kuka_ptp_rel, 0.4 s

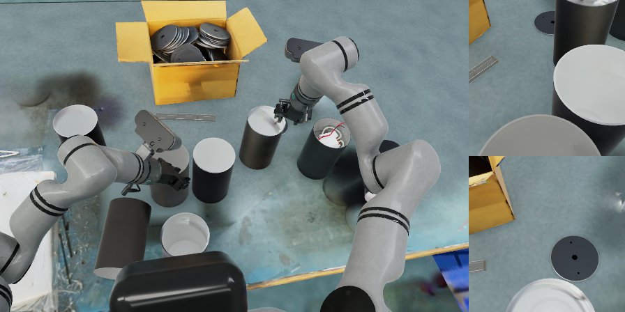R joints 65 68 -102 -58 -119 -95 214, 505 -334 206, 35 -10 -93, -29 -96 0, 37. L joints -61 -108 97 91 132 88 -183, 409 -48 146, 33 -48 -81, -83 -56 -1, 30. Camera -19 -9 889, 52 -20 -83, -19 -97 12

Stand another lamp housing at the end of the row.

R: PTP_REL {A1 -1.24, A2 3.46, A3 -1.17, A4 3.71, A5 -2.17, A6 4.97, A7 -1.86}
R: GRIP(37.3)
L: PTP_REL {A1 -0.70, A2 5.12, A3 -4.80, A4 8.18, A5 -5.76, A6 8.57, A7 -3.77}
L: GRIP(30.8)
